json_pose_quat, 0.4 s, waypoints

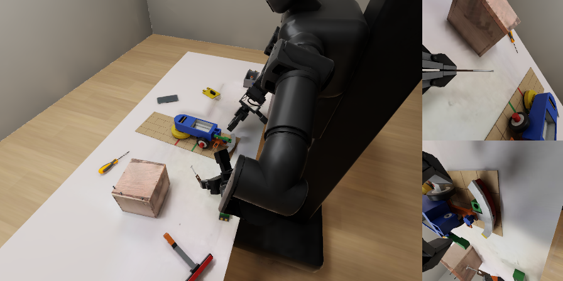R 214 -41 92, 46 54 -71, -14 83 54, 91. L 231 300 87, 74 -20 -65, -52 -78 -35, 3. Camera 57 743 851, 21 -65 -73, -95 -31 0
{"right": {"position": [0.214, -0.041, 0.092], "rotation": [0.248, 0.003, 0.923, 0.293], "gripper": 0.091}, "left": {"position": [0.231, 0.300, 0.087], "rotation": [0.044, -0.847, 0.326, -0.418], "gripper": 0.003}}

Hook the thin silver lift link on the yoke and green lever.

{"right": {"position": [0.240, -0.051, 0.095], "rotation": [0.115, 0.174, 0.916, 0.343], "gripper": 0.092}, "left": {"position": [0.243, 0.270, 0.097], "rotation": [0.094, -0.717, 0.491, -0.487], "gripper": 0.000}}
